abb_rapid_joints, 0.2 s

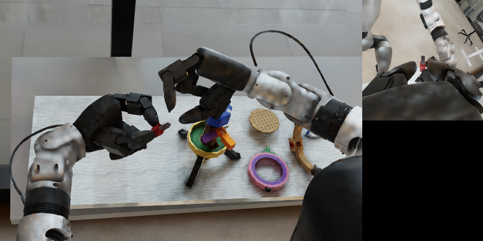R joints -82 -28 83 31 46 -28 4, 289 101 254, -61 59 -53, 35 80 49, 16, tips -19 87 122, -17 110 114, -53 60 56. L joints -24 46 -15 20 -57 11 -51, 282 129 219, -49 -83 27, 87 -47 12, 10, tips 1 74 125, 0 90 128, 42 40 58. Camera -135 202 780, 61 -16 -78, -8 -99 14
T_ROB_R: MoveAbsJ [-82.0,-27.7,82.8,31.5,46.4,-27.8,4.0], vmax, fine, tool0;
T_ROB_R: g_MoveTo 16.1;
T_ROB_R: Set_thumb [-18.9,86.9,122.2];
T_ROB_R: Set_index [-16.6,110.3,113.8];
T_ROB_R: Set_middle [-53.4,59.9,56.5];
T_ROB_L: MoveAbsJ [-24.0,45.8,-14.8,20.2,-57.3,10.6,-50.7], vmax, fine, tool0;
T_ROB_L: g_MoveTo 10.5;
T_ROB_L: Set_thumb [0.8,73.5,125.2];
T_ROB_L: Set_index [-0.2,90.5,128.0];
T_ROB_L: Set_middle [42.3,40.4,58.4];

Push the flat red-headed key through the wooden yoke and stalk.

T_ROB_R: MoveAbsJ [-82.2,-28.0,82.4,32.5,46.7,-28.8,5.0], vmax, fine, tool0;
T_ROB_R: g_MoveTo 22.4;
T_ROB_R: Set_index [-16.4,109.7,113.6];
T_ROB_R: Set_middle [-53.3,59.9,56.4];
T_ROB_L: MoveAbsJ [-24.0,45.9,-14.8,20.3,-57.3,10.6,-50.7], vmax, fine, tool0;
T_ROB_L: g_MoveTo 0.0;
T_ROB_L: Set_index [-0.2,90.7,128.1];
